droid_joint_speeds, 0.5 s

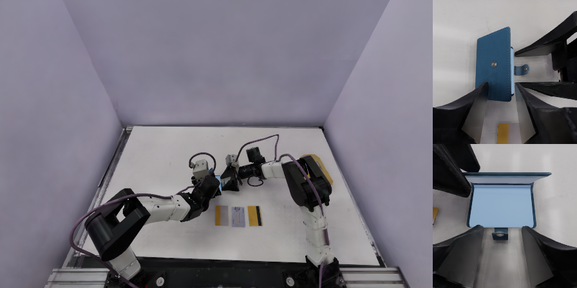R joints 21 129 75 4 -65 -46, 386 -4 19, -8 95 -31, 100 8 -2, 54. L joints -47 98 45 16 -34 -43, 343 50 67, 86 -11 -49, 6 -95 31, 41. Camera -121 20 857, 66 1 -75, 0 -100 -1

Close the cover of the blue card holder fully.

[0.00, 0.00, 0.00, 0.00, 0.00, 0.00, 0.41, -0.01, 0.03, 0.01, 0.01, -0.01, -0.01, 0.54]
